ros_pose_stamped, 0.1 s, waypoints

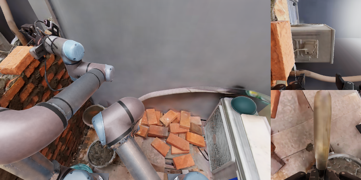R 323 192 300, -5 -7 -100, -83 56 1, 11. L 559 521 1140, 44 90 -3, 1 3 100, 65. Camera -57 -14 1493, 63 3 -78, 1 -100 -3
right_pose: {position: {x: 0.3231, y: 0.1915, z: 0.3004}, orientation: {x: 0.471, y: -0.881, z: 0.018, w: 0.040}}
right_gripper: {position: 0.0107}
left_pose: {position: {x: 0.5587, y: 0.5210, z: 1.1398}, orientation: {x: 0.158, y: 0.700, z: 0.679, w: 0.158}}
left_gripper: {position: 0.0646}

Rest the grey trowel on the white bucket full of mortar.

right_pose: {position: {x: 0.2819, y: 0.2659, z: 0.2504}, orientation: {x: 0.465, y: -0.881, z: 0.035, w: 0.079}}
right_gripper: {position: 0.0005}
left_pose: {position: {x: 0.5583, y: 0.5209, z: 1.1404}, orientation: {x: 0.162, y: 0.700, z: 0.677, w: 0.160}}
left_gripper: {position: 0.0645}
